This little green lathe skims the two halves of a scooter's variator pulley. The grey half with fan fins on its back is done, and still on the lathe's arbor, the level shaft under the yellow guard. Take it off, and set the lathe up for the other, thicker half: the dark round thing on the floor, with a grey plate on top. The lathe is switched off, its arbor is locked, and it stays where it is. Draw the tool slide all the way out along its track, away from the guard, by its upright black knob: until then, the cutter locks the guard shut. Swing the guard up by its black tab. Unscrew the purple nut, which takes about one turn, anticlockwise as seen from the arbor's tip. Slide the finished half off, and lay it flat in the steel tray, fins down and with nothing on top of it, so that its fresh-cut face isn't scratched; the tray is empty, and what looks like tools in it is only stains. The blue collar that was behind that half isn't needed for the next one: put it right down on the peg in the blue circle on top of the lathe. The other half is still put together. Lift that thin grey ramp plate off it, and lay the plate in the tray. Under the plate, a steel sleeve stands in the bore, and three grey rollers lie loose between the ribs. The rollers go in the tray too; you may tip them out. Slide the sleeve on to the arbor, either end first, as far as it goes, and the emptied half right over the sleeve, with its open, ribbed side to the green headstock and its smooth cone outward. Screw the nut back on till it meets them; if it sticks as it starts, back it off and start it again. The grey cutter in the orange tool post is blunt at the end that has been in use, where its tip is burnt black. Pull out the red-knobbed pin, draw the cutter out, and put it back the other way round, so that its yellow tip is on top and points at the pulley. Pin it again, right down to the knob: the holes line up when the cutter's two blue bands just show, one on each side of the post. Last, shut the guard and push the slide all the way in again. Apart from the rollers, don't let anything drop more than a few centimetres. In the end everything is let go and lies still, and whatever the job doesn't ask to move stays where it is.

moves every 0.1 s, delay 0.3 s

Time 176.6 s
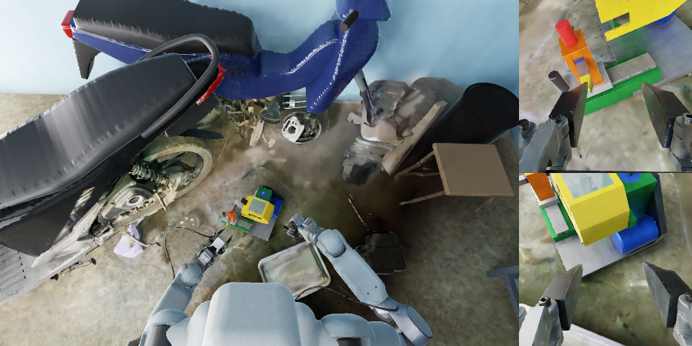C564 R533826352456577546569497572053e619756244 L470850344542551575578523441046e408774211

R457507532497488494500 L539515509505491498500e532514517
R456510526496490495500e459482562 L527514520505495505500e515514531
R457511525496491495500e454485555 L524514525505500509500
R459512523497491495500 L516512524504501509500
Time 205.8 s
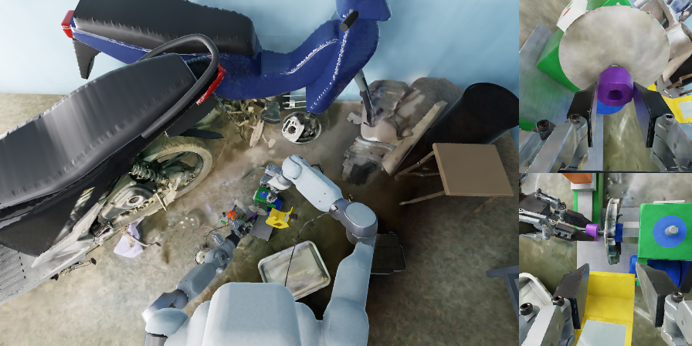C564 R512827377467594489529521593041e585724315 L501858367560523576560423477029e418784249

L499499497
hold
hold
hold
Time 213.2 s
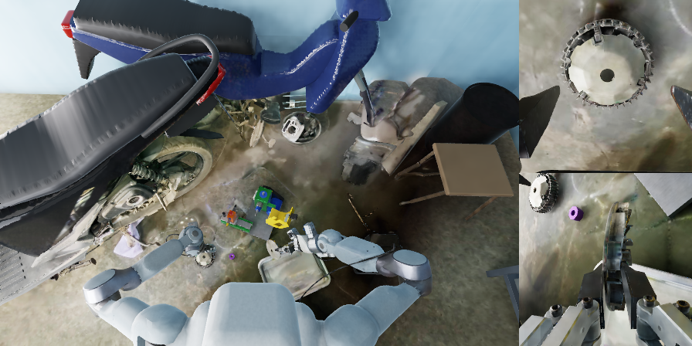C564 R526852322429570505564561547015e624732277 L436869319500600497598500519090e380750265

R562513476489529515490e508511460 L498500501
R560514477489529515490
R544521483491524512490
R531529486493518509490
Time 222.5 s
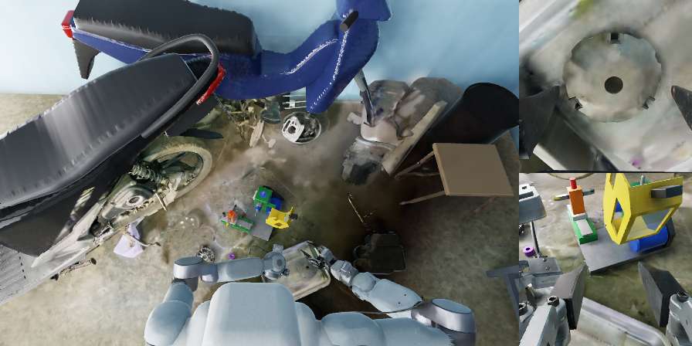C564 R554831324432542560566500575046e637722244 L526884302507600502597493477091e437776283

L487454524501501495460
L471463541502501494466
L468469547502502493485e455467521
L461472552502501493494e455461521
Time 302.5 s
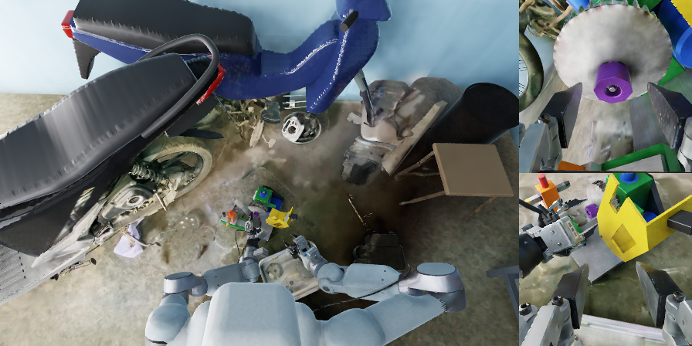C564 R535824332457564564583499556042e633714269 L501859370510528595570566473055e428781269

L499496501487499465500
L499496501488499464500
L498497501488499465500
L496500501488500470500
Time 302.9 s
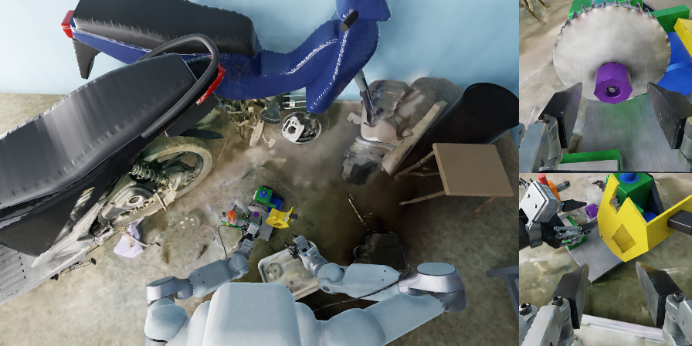C564 R535824332457564564583499556042e633714269 L502859369529538588592514464055e416779264

L494500502490499473500
L495501502493499481500
L496503501496499489500
L499501501498500494461
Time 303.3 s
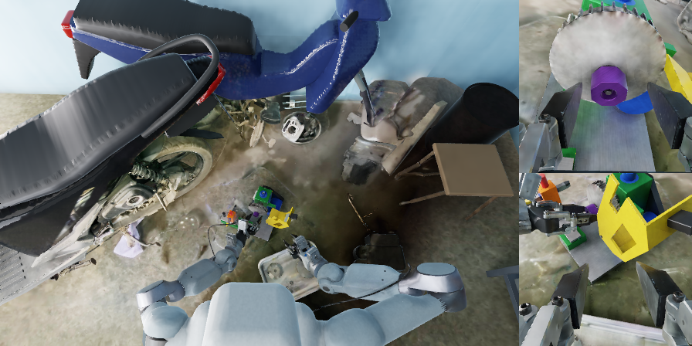C564 R535824332457564564583499556042e633714269 L503857369547535581586461467055e411778260

L500501500499500498461
L500501499499500500473
L500501499500500500488
L500501500500500500488
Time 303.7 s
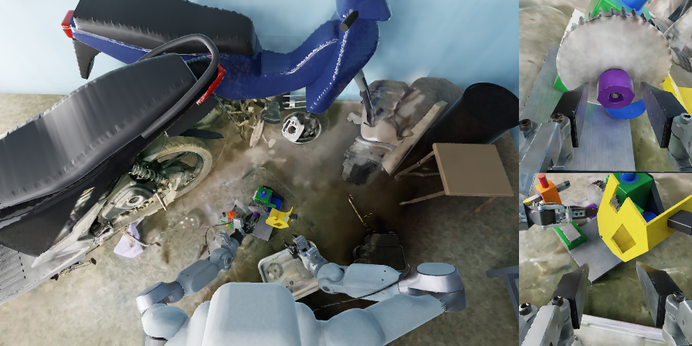C564 R535824332457564564583499556042e633714269 L501857370552531580579447469037e411779258

L499501500500500500488
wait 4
L500501500501500505490
L500501500503500510490
L500501500506500518490
L500501500509500525490
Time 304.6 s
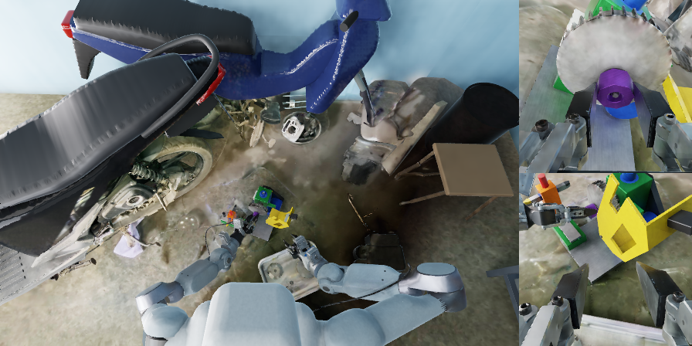C564 R535824332457564564583499556042e633714269 L501858370551532580580448469030e411779259

L500501499509500527490
L500501499509500528490
L500501500510500528490
L500501500510500528490
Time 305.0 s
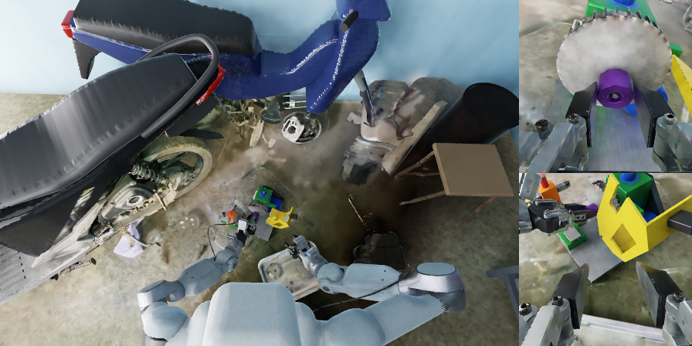C564 R535824332457564564583499556042e633714269 L501858370541536584591477465030e412779261

L499502500510500528490
L499502500510500528490
L499502500510500528490
L499502500510500529490
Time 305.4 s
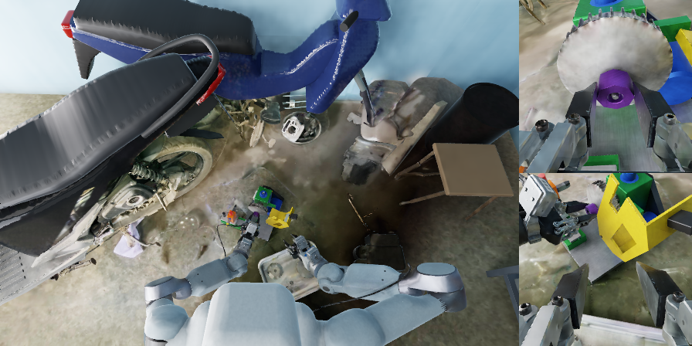C564 R535824332457564564583499556042e633714269 L502857370526536590591522465030e417779265

L499502500511500529490
L498502500511500529490e529506502
L498502500510500528490
L498502500510500527490
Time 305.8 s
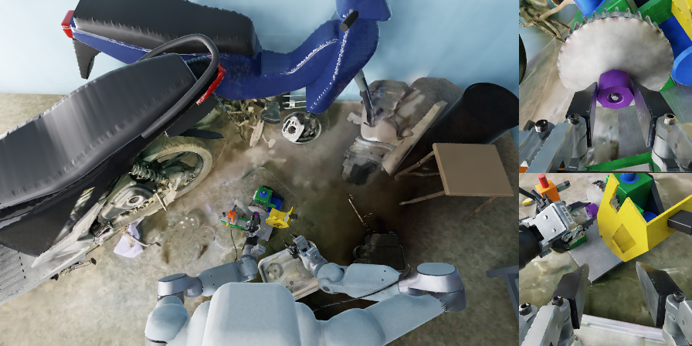C564 R535824332457564564583499556042e633714269 L502858370511529595573562472030e426781268

L498501500507500521490
L498502500505500514490
L498501500503500507527
L497501500501500503527
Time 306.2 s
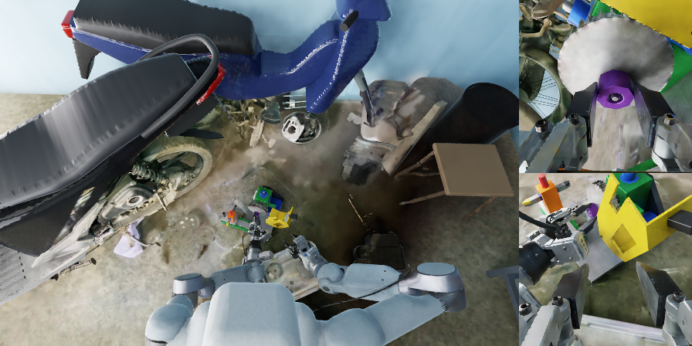C564 R535824332457564564583499556042e633714269 L502858370503517599544589484030e438783269

L499500500500500501520
L500500500500500500505
hold
hold
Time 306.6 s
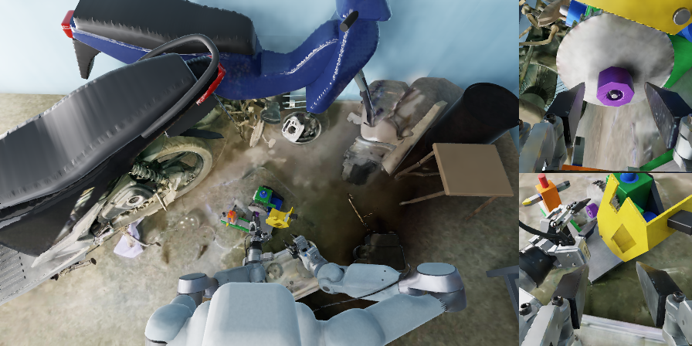C564 R535824332457564564583499556042e633714269 L501858370501514599535593487053e441784269

hold
L500499500498500496500
L501500500497500491500
L501499501494500482500
L501499500491500475500
L501497500489500469500
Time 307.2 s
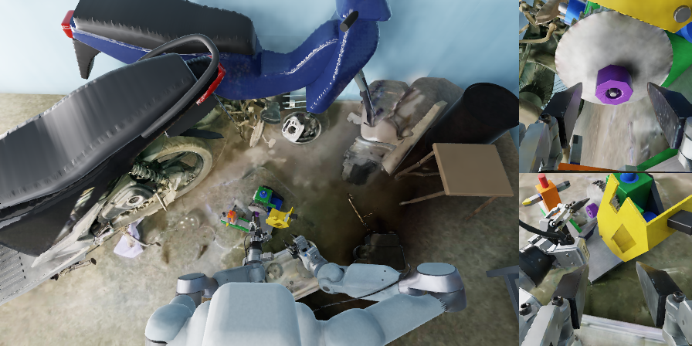C564 R535824332457564564583499556042e633714269 L501858370502515599539591485055e439783269

L503496499487500465500
L503495500487500463500
L503494501487500463500
L501495500487500464500
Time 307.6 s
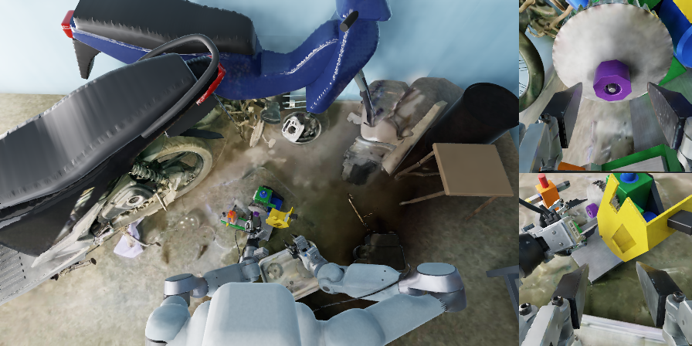C564 R535824332457564564583499556042e633714269 L501859370510528595570566473055e428782268

L500495501488499465500
L499496501488499465500
L500497501488500465500
L497498502489500470500
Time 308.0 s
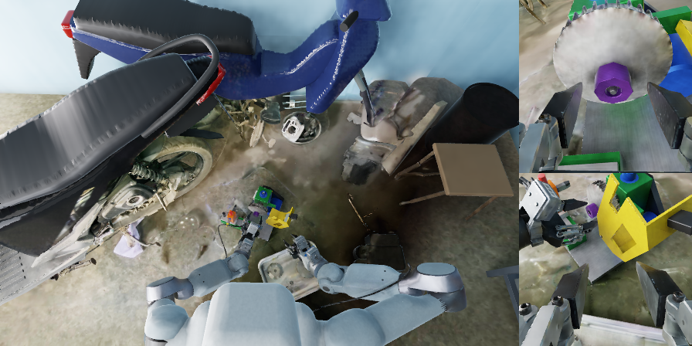C564 R535824332457564564583499556042e633714269 L502859370528538588592514464055e416780264

L495500502490499474500e499503487
L496500501493499481500e503504489
L496502500495499488500
L500501500498500494462
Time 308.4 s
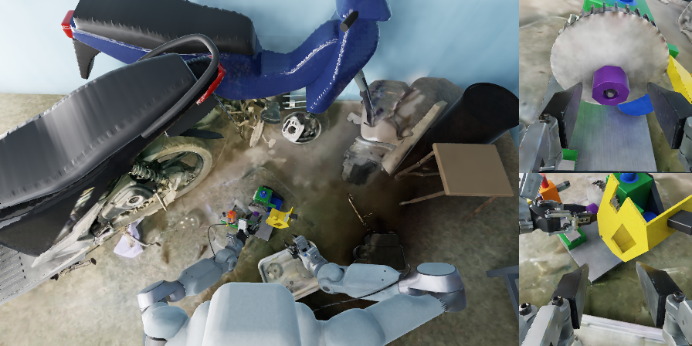C564 R535824332457564564583499556042e633714269 L503858370547535581586462467055e412779260

L500501501500500499462
L501500500500500500473
L499500500499500500488
L499500500499500500488
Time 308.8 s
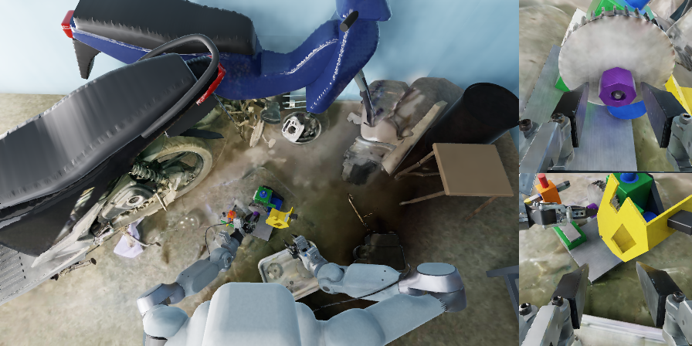C564 R535824332457564564583499556042e633714269 L502858370551532580579447470037e412780257

L500500501500500500488
L500500501502500505490
L499500501504500510490
L500500501506500517490
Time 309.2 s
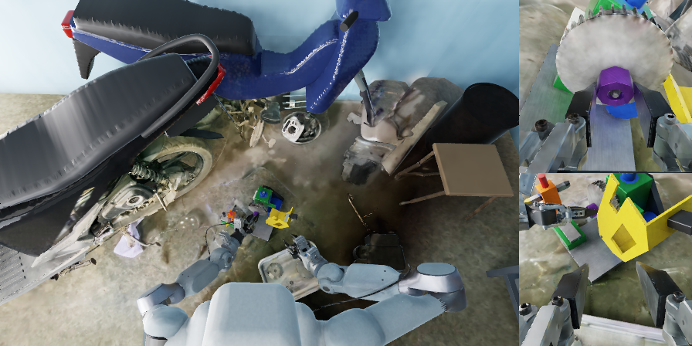C564 R535824332457564564583499556042e633714269 L502858370552532579579447470030e412780257

L500500501508500523490
L500500501509500525490
L500500501509500524490
L500500501508500522490
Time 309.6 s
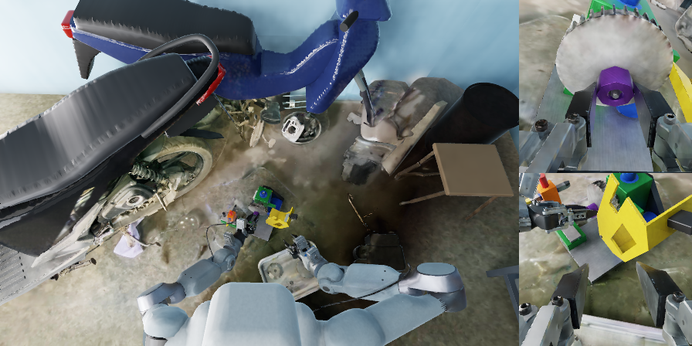C564 R535824332457564564583499556042e633714269 L502858370545535582588466466030e412779258

L500500500507500521490
L500500500507500521490
L500500501508500521490
L500501501508500521490
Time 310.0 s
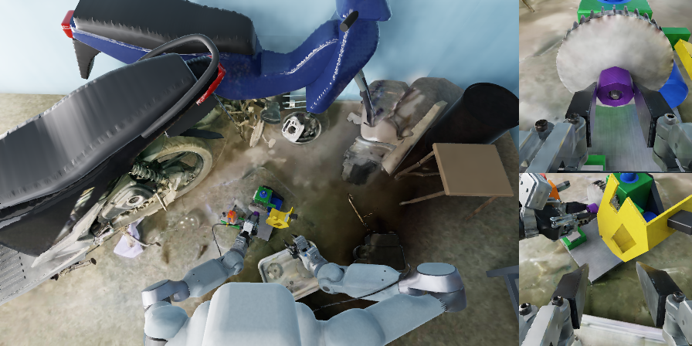C564 R535824332457564564583499556042e633714269 L502858370532537587593503464030e415780262

L500501501507500521490
L499501501507500521490
L499500500508500521490
L499501500508500521490
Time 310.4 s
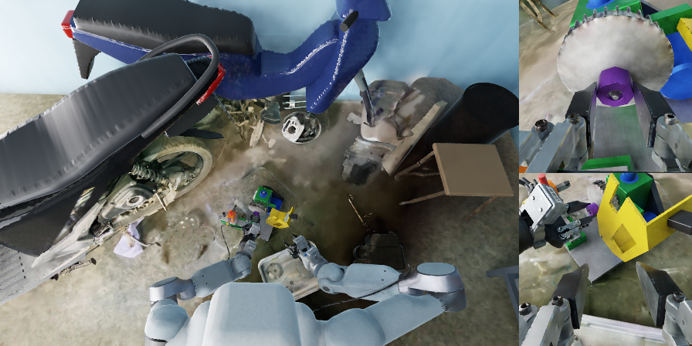C564 R535824332457564564583499556042e633714269 L502858371521535592587535467030e420781264

L499501500508500521490
L499501501508500521490
L499501501508500522490
L499501500508500522490
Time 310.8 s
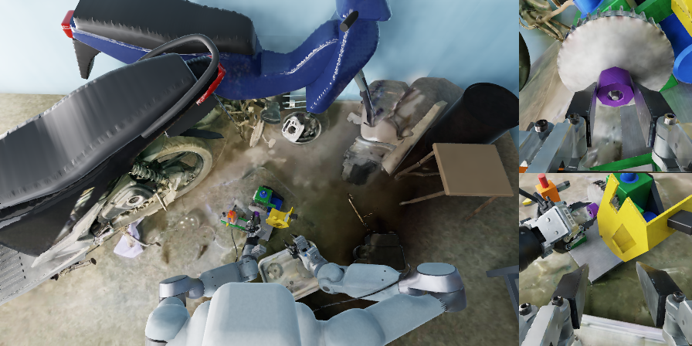C564 R535824332457564564583499556042e633714269 L502858371511528595572564473030e428782267

L500500500500500500490
L500500500500500500490
L500499500501500505490
L500500500501500503490
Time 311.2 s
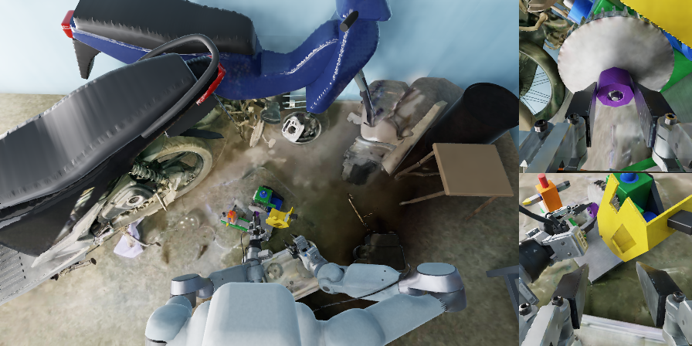C564 R535824332457564564583499556042e633714269 L502858371504520598554582480030e436783268

hold
hold
hold
hold
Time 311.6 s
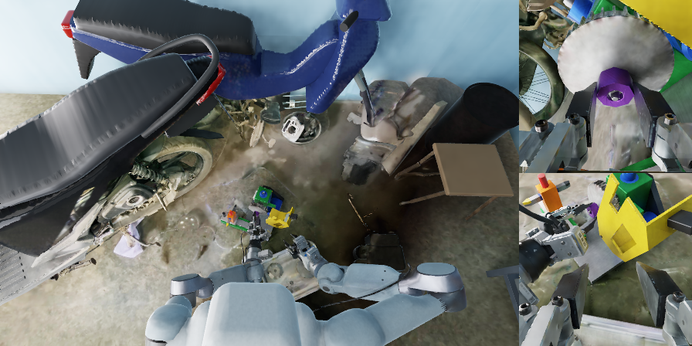C564 R535824332457564564583499556042e633714269 L502858371504520598553583481030e435783268

L500500500499501498517
L500500500498501495517
L500499501498500496513
L501498501
L501496492
L499495483
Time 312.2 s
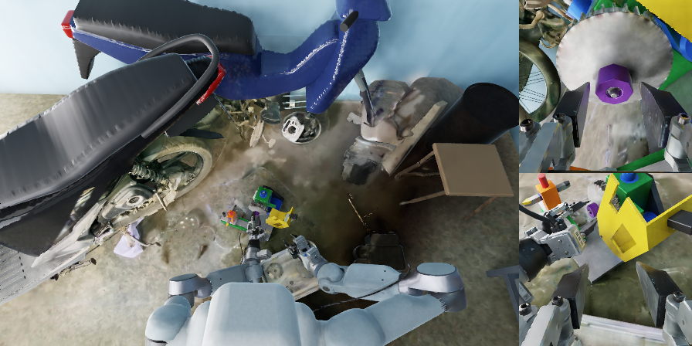C564 R535824332457564564583499556042e633714269 L501858370506522597555581479044e434783268

R492502502 L494490474496500498500
R484505504501501500500 L490484471492499496500
R469510507502501502500 L478469484482496490500
R458515509502502502500 L470457497473494484500
